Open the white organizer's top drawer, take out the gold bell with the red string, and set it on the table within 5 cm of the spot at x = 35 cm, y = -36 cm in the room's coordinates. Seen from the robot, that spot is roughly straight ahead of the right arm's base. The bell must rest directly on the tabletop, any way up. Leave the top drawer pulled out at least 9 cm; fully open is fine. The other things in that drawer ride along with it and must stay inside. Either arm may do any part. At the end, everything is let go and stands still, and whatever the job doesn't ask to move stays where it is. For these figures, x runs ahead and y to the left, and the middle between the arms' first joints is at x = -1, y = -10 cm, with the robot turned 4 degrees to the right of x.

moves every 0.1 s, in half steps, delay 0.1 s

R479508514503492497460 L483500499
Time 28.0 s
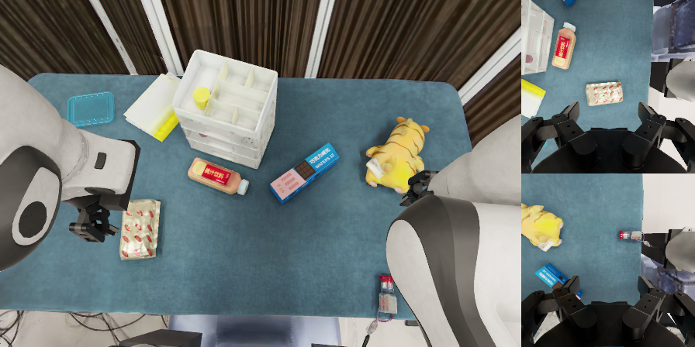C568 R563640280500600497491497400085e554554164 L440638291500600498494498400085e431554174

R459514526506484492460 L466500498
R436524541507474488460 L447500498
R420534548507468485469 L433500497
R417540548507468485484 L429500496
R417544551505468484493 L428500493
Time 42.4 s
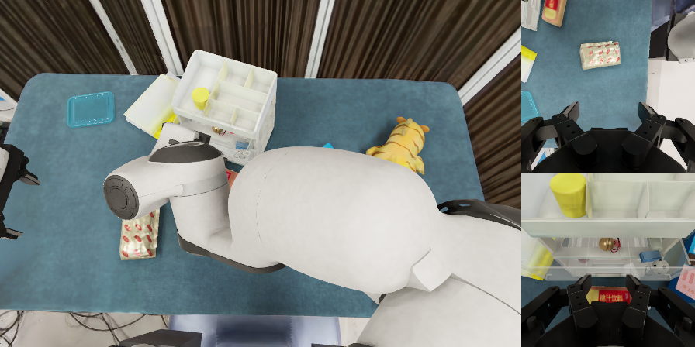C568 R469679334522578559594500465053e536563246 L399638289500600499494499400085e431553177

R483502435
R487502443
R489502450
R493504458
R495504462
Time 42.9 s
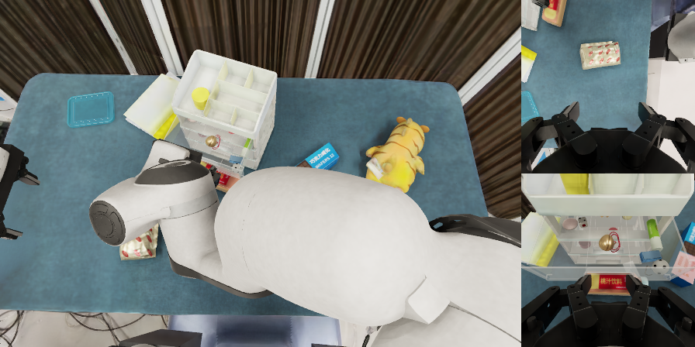C568 R466679326522578559594500465053e535561243 L399638289500600499494499400085e431553177

R497504466
R495504468
R497504466
R497504469
R499502473
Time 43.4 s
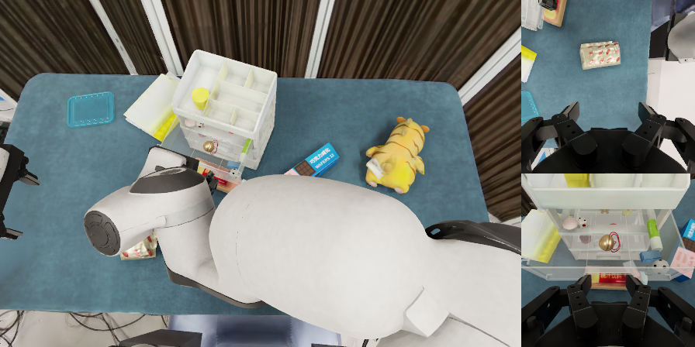C568 R464679323522578559594500465053e535561241 L399638289500600499494499400085e431553177

R500502477
R501502480
R501502483
R501504483
R501504483500496500470
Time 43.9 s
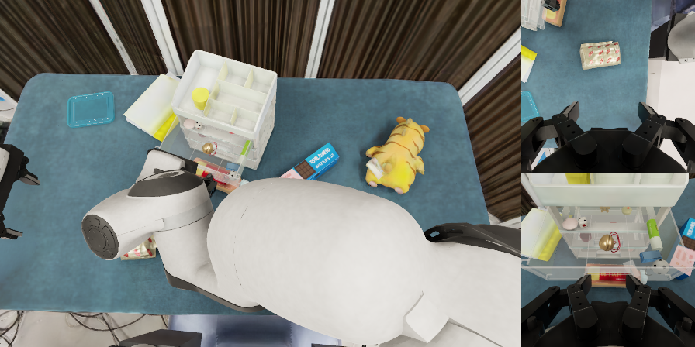C568 R464679322522578559594500465053e535561241 L399638289500600499494499400085e431553177

R503502484500496500470
R503502490500498500471
R506496499502498501486
R505492507
R500500500500500500500
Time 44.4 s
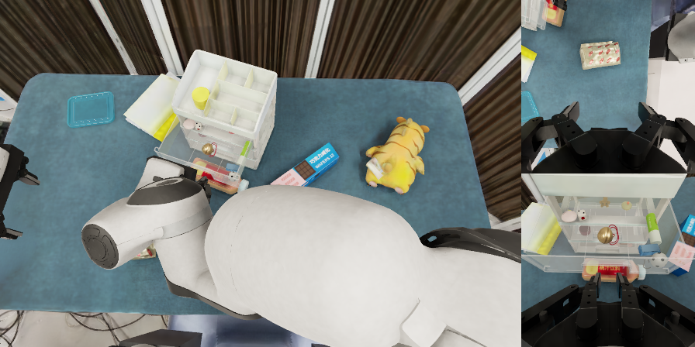C568 R464680319521578559594499467024e534560240 L399638289500600499494499400085e431553177

R500500500
R498504499
R498504499
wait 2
R495502493497500500500
R493500487496502502500
R489490476491502505500
R487480469485502506500
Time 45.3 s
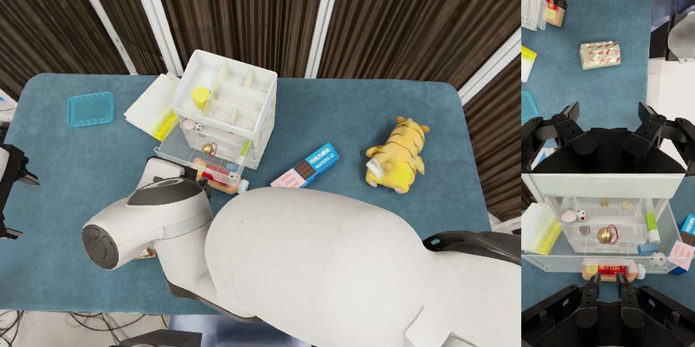C568 R464680318521579557594500465024e535559238 L399638289500600498494499400085e431553177

R489438473477500510500
R494400482470498509500
R502384504467496512528
R510382526466496513528
R517418555466494513528
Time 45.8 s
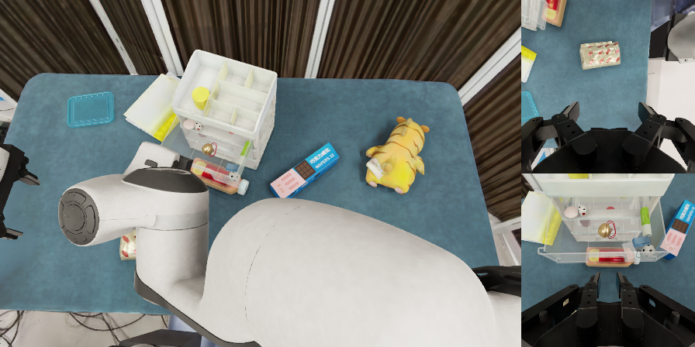C568 R462665314516590541593500463037e539555232 L399638289500600498494498400085e431553177

R517456571467494512515
R514488568472496509500
R509510562475496505500
R498522553478496505500
R493526546478496505500
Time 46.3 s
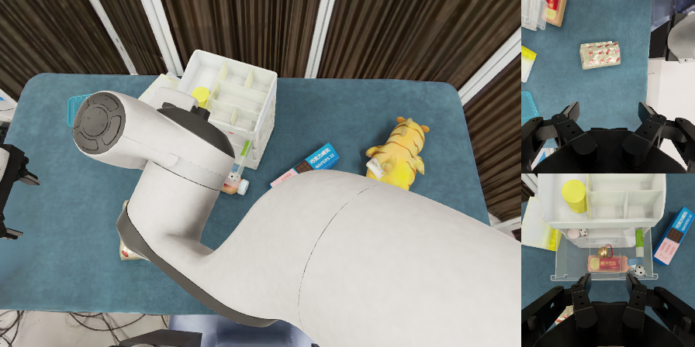C568 R467657324510595529593501464052e543554232 L399638289500600498494498400085e431553177

R492524542481496505500
R491520536483496505500
R493516533485496503500
R494516529486496501500
R496514530486496501500
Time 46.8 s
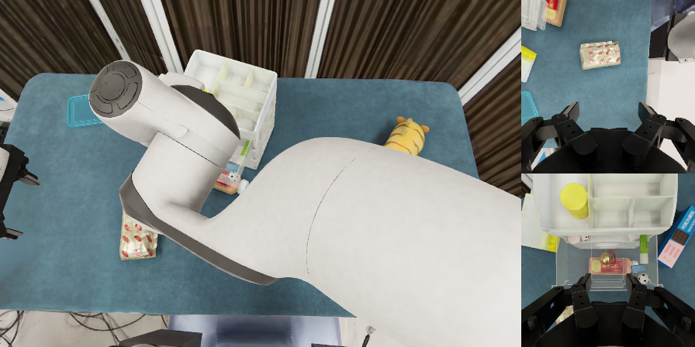C568 R468659329508597524593501464052e543556237 L399638289500600498494498400085e431553177

R496514530487496503500
R496514527487496503500
R495516525487496503500
R497516523487496503500
R495516519489496501500
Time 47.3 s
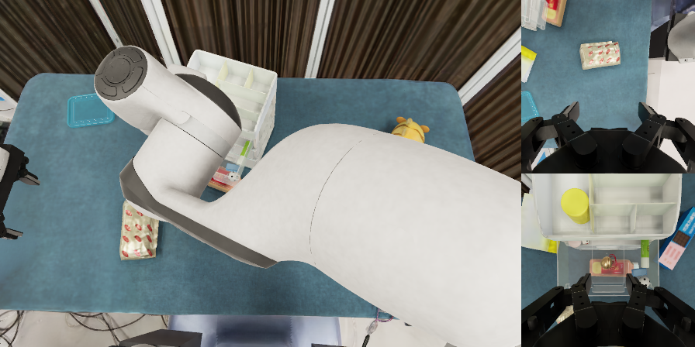C568 R468659332508597522593501464052e543557240 L399638289500600498494498400085e431553177

R496514517490496502500
R496514515492496501500
R497514513492496501500
R496512512492498501500
R496512512492498501500
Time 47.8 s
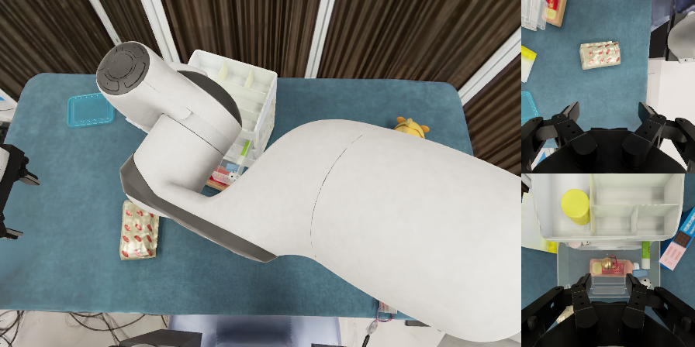C568 R468659332508598521593500464052e544558241 L399638289500600498494498400085e431553177

R496512512493498502500
R494510511493498502500
R496506505
R496500499
R495496496
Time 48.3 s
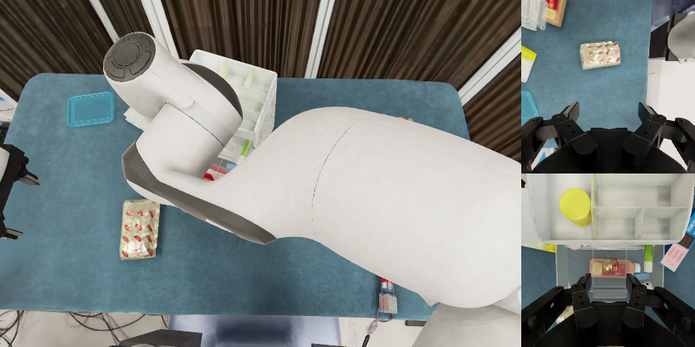C568 R468661335506598517594500465052e544560244 L399638289500600498494498400085e431553177

R498494493
R502494494
R505496497
R507498498
R507498498
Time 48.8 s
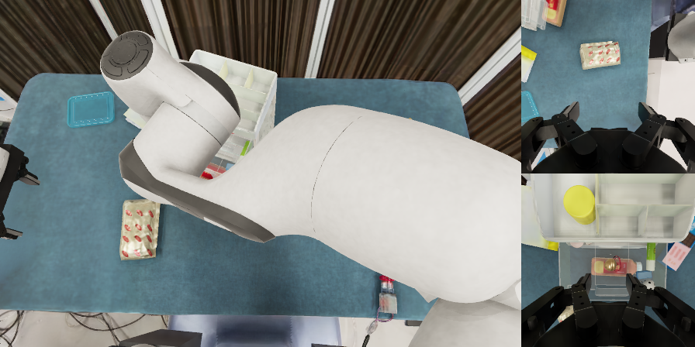C568 R467661334506598516594500465052e544560245 L399638289500600498494498400085e431553177

R507498498
R507498498
R507498498
R505498497
R505498497
R505498497
R504498498
R504498498
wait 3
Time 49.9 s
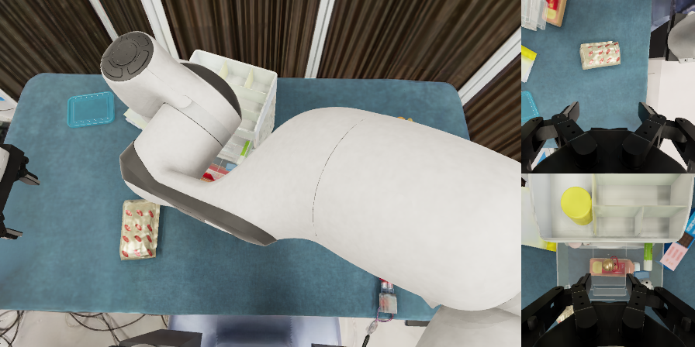C568 R468661334507598517594499465052e544560244 L399638289500600498494498400085e431553177

hold
R496502502
R496502502
R496518505
R498532509
R498552512
R496566515
R490560515
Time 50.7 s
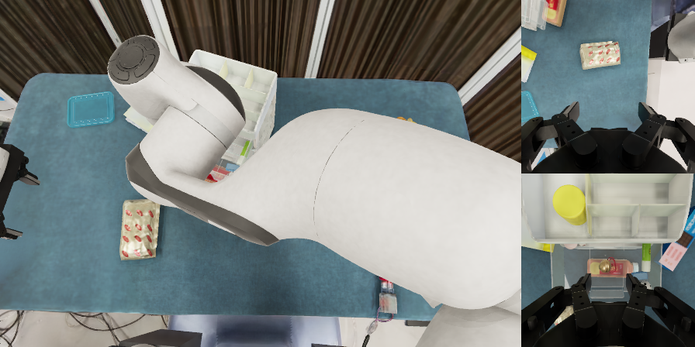C568 R470664334507598516593499464052e544560244 L399638289500600498494498400085e431553177

R488560518
R485554521
R487550523
R485542521
R486540520506496499500
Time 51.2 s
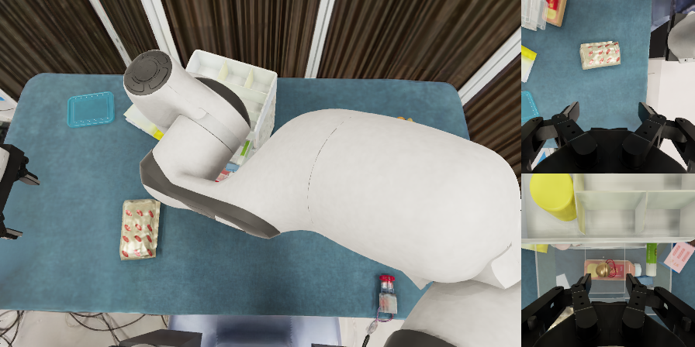C568 R470671334507599515593499464052e544562247 L399638289500600498494498400085e431553177

R485536519506496499500
R485536519
R486532517
R486532517
R486532517
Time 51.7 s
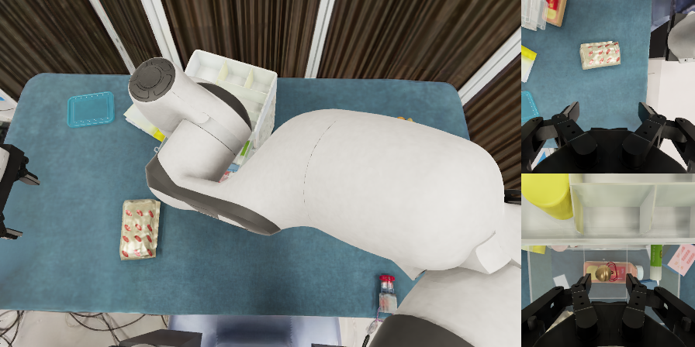C568 R470675335507599516593499464052e543564249 L399638289500600498494498400085e431553177

R486528517
R486526517
R486522517
R485520516
R485518516
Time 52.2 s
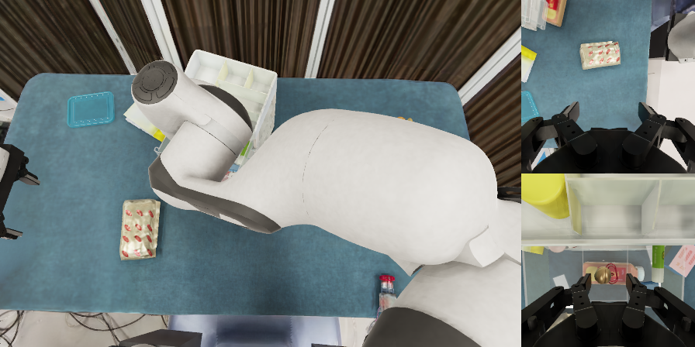C568 R470676335507599516593499464052e543565250 L399638289500600498494498400085e431553177

R485518516
R486516514
R488512511
R491506511
R497500507
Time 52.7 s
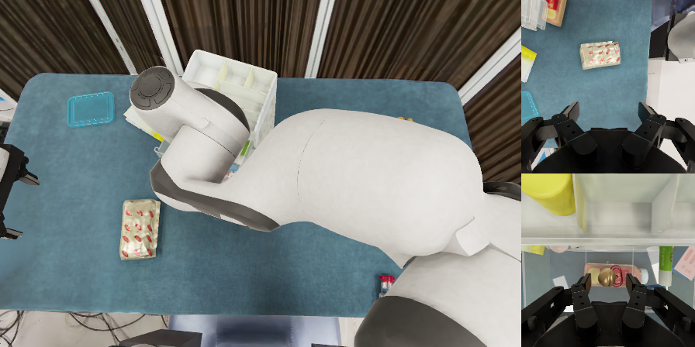C568 R469679337507598517594500466052e542566252 L399638289500600498494498400085e431553177

R499496504
R503494500
R504494498
R504496495
R504496495
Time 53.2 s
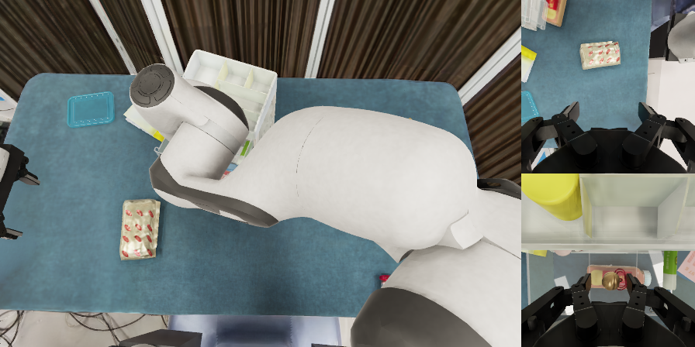C568 R468679338506598518594500465052e542567253 L399638289500600498494498400085e431553177

R504496495
R504496495
R504496495
R504496495
R504496495
R505496497
R505496497
R505496497
R503496497
R503498497
R503500497
R501502496
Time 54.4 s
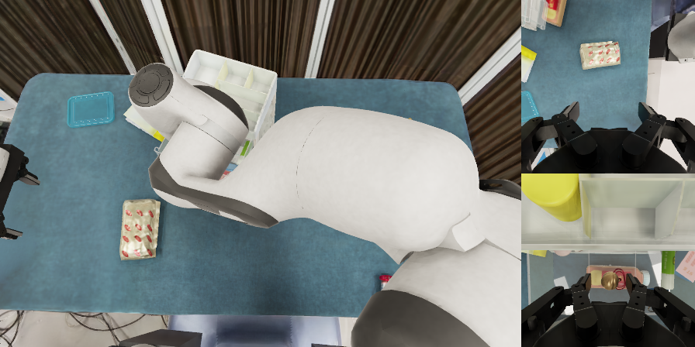C568 R468678338507598518594500465052e542567252 L399638289500600498494498400085e431553177

R501502496
hold
hold
R500500500499500502460
R499500502499500502460
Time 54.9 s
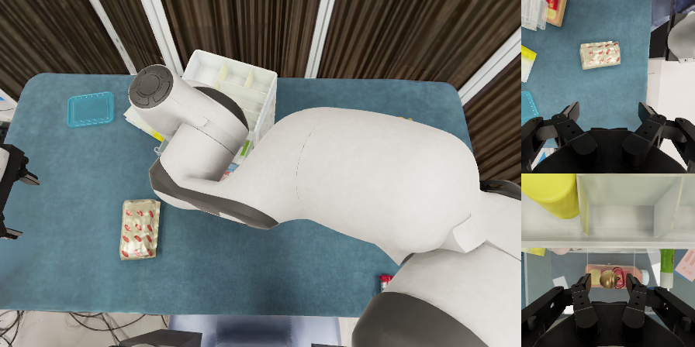C568 R469678337507598518594499466051e542566252 L399638289500600498494498400085e431553177

R499500502499500502460
R499500502499500502464
R499500502499500502474
R499500502499500502474
R499500502499500502474
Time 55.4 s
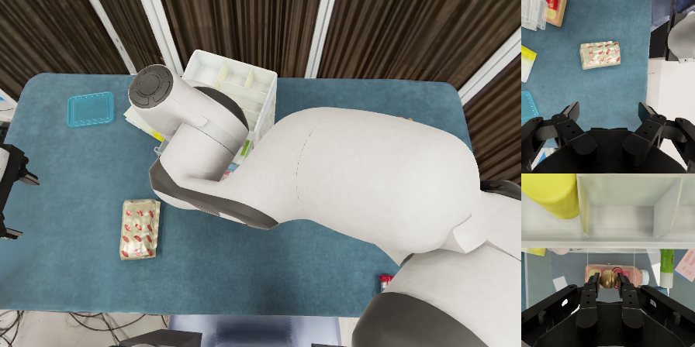C568 R469678337507598518594500465026e542566252 L399638289500600498494498400085e431553177

hold
hold
hold
hold
hold
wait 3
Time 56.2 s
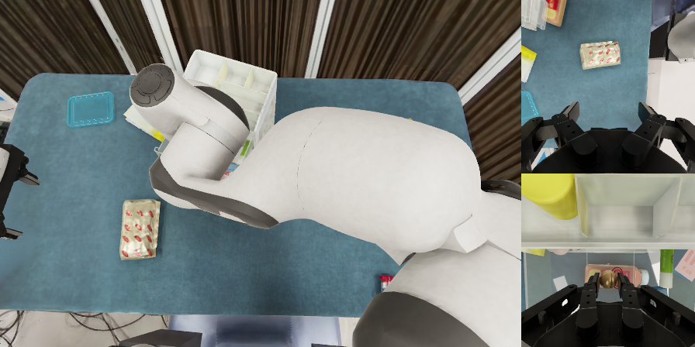C568 R469678337507598517594500465026e542566252 L399638289500600498494498400085e431553177

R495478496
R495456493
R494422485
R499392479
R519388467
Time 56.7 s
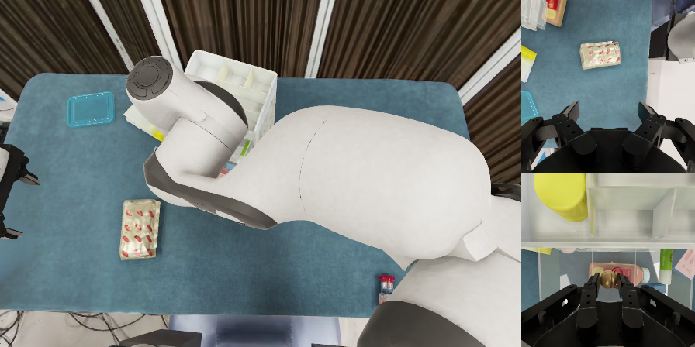C568 R467671337504598517594502466022e543564248 L399638289500600498494498400085e431553177

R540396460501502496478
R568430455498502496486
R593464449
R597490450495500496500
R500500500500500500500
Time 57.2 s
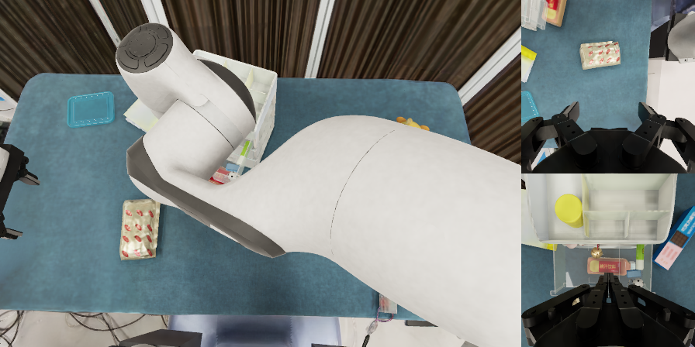C568 R475656331504599515594501465001e546556238 L399638289500600498494498400085e431553177

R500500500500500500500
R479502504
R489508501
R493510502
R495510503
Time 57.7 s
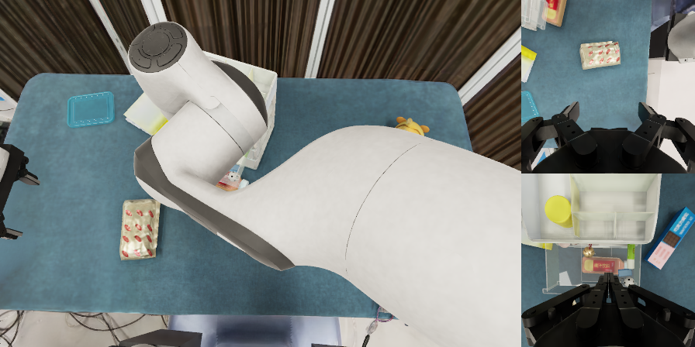C568 R476655331504599516594502466001e547555235 L399638289500600498494498400085e431553177

R485518509505502497540
R476524517511502493540
R462532528522502489540
R447538537530502488531
R445544543534504487518
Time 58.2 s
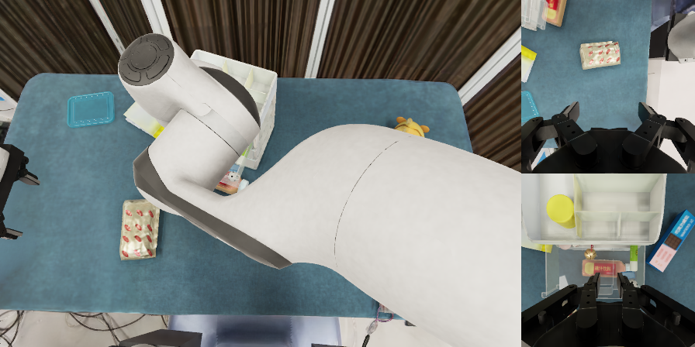C568 R473659333508597523594500466039e545557238 L399638289500600498494498400085e431553177

R448546545534504487506
R463550545526502490500
R476552545518502494500
R492554545511500499500
R500550544507500501500
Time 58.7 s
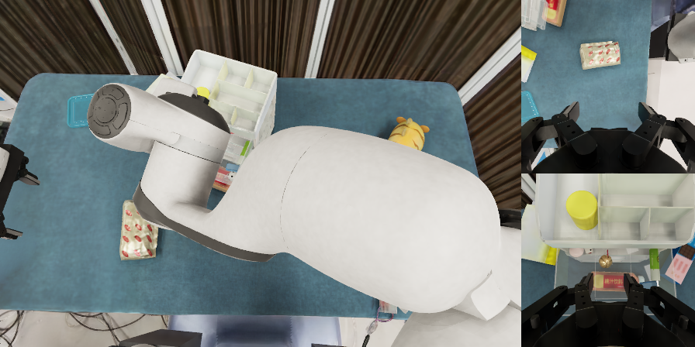C568 R466668337515593535594498465045e540562245 L399638289500600498494498400085e431553177

R501538537507500501500
R500530531506502499500
R497524526507502501500
R497518523507500501500
R496512520507500501500
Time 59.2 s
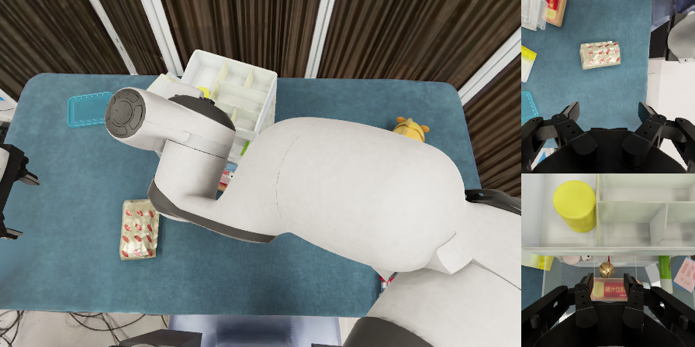C568 R468675341515593535593498464045e539565249 L399638289500600498494498400085e431553177

R498512519507500501500
R496512520507500501500
R496512520508500499500
R496514520506500499500
R496514520506500499500
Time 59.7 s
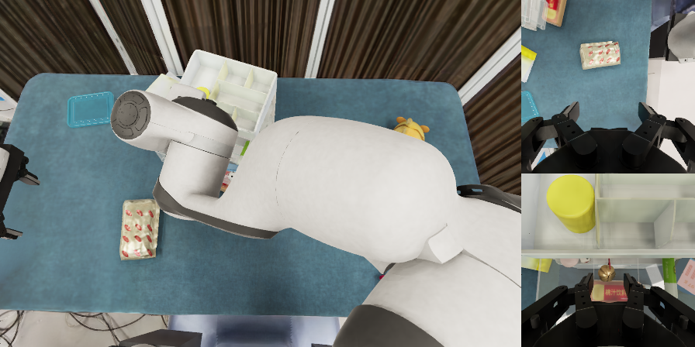C568 R468678342515593535593498464045e539567251 L399638289500600498494498400085e431553177

R496510517507500501500
R496506517507500501500
R496502515507500501500
R494502513506500499500
R496502512506500499500
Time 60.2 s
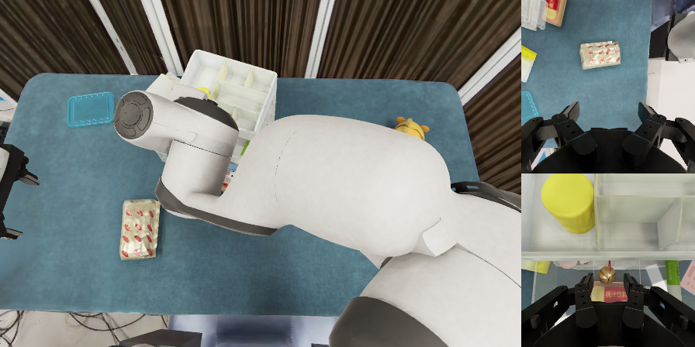C568 R468679343515593535593499464045e538567252 L399638289500600498494498400085e431553177

R496502512506500499500
R494502511506500499500
R497502507
R496502505
hold
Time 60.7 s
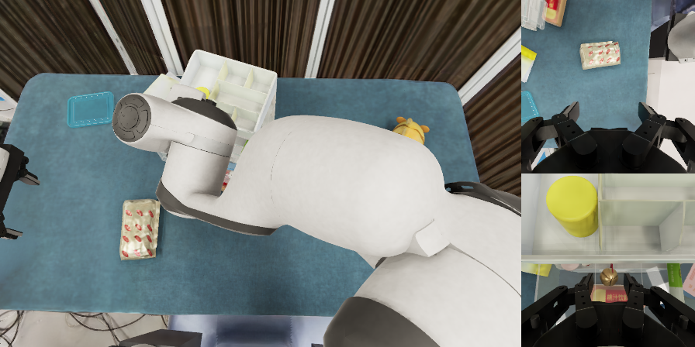C568 R468679344515592537593499464045e537568252 L399638289500600498494498400085e431553177

hold
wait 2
R499502502500500500495
R499504504500500500495
R499504504500500500460
R503504503500500500460
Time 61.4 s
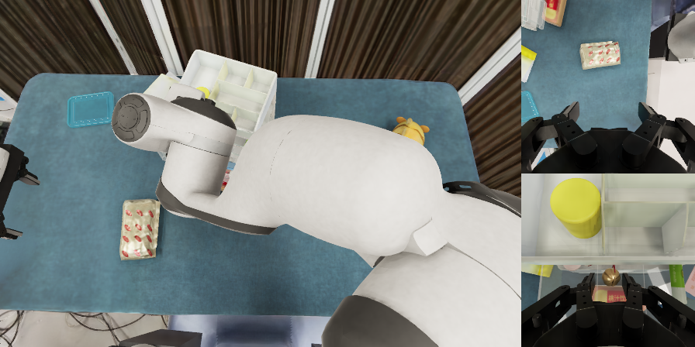C568 R467679345515591538593500464040e537568252 L399638289500600498494498400085e431553177

R503504500500500500460
R504508495497500500474
R504508495497500500474
R504508495497500500474
R504508495
R504508495
R504508495
R504508495
R504508495
R504508495
R504508495
R504508495
R504508495
R504508495
R504508495
R504508495
R502496491
R501484486
R496460476
R494438467
R491408454
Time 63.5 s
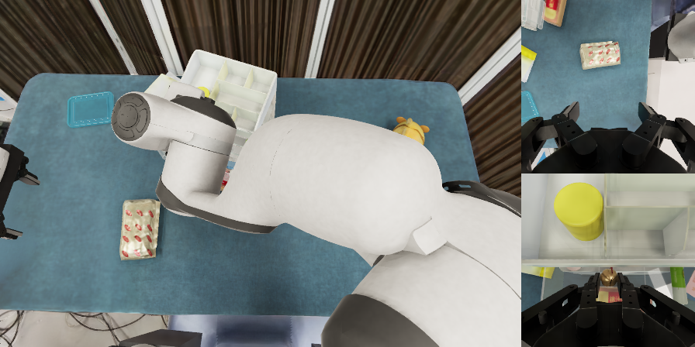C568 R466678345514591538594501465026e537567251 L399638289500600498494498400085e431553177

R497382446
R522378438
R546384431495500493490
R579416428491500495490
R606444426488500496490
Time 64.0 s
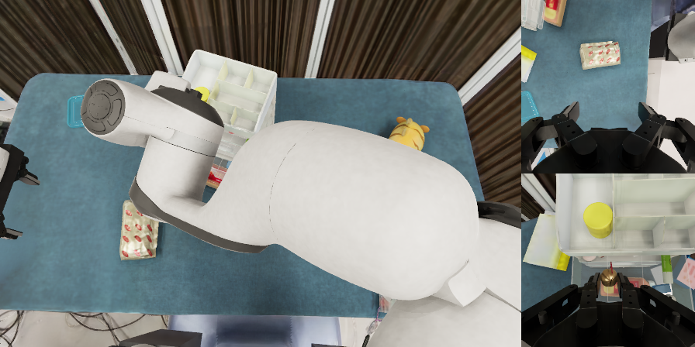C568 R463662339512592538593503464026e539561243 L399638289500600498494498400085e431553177

R610466432488498496490
R613478434488498498490
R611482430487498500490
R609484429489498501490
R612484429490496500490
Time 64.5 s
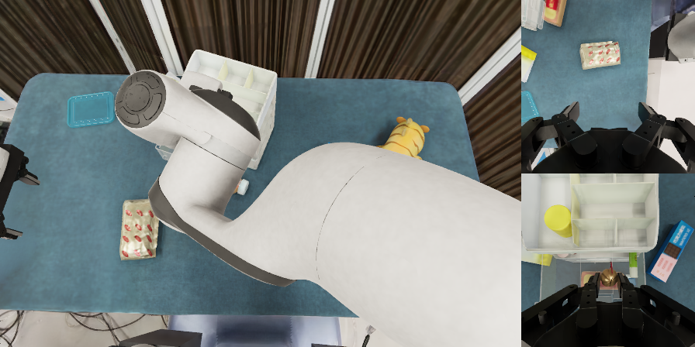C568 R479660332511595530593501463026e544554232 L399638289500600498494498400085e431553177

R613488427490496500490
R611490427490498500490
R612498429492498501490
R612504432493498499490
R610508435493498499490
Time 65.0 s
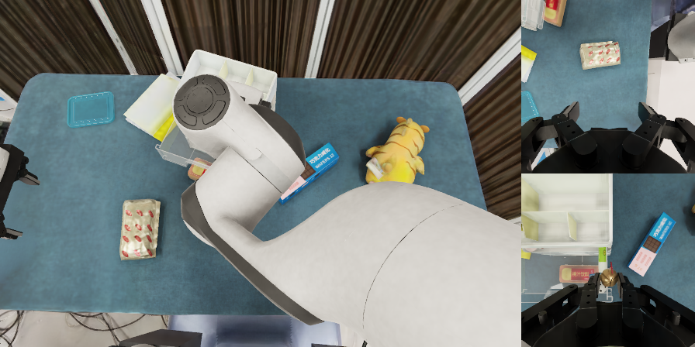C568 R495662325508597524593501464026e548549222 L399638289500600498494498400085e431553177

R609516436493498499490
R606522436492498501490
R603524437492498501490
R603528437492500501490
R602530438493500502490
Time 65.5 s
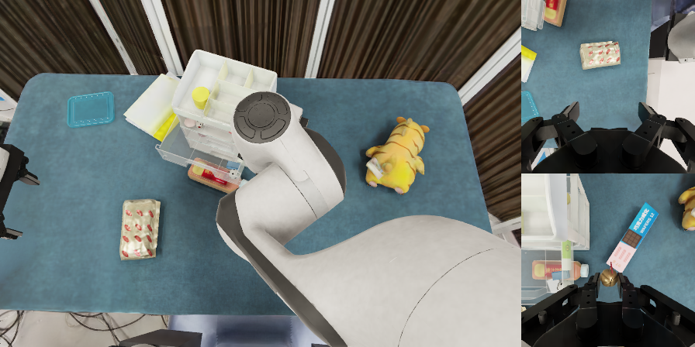C568 R511669318507598518593500464026e549548216 L399638289500600498494498400085e431553177

R598528440493500502490
R599530439493498502490
R599530439493498502490
R596530439493498502490
R596530439493498502490
